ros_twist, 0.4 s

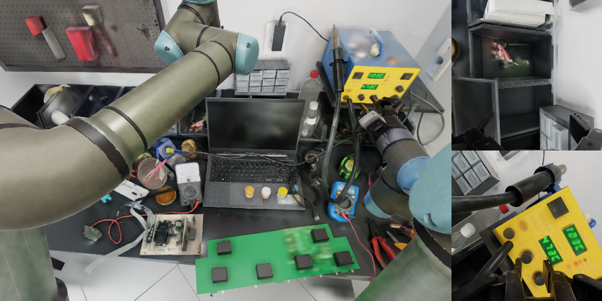R 666 -358 291, 99 -1 -14, 12 -53 84, 28. L 778 127 317, 42 -1 -91, 91 -2 42, 87. Camera 80 11 760, 62 8 -78, 9 -100 -3

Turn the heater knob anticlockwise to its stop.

right_twist: {linear: {x: -0.051, y: -0.027, z: 0.093}, angular: {x: 0.15, y: 0.48, z: 0.02}}
right_gripper: {position: 0.028}
left_twist: {linear: {x: 0.000, y: 0.000, z: 0.000}, angular: {x: 0.00, y: 0.00, z: 0.00}}
left_gripper: {position: 0.087}
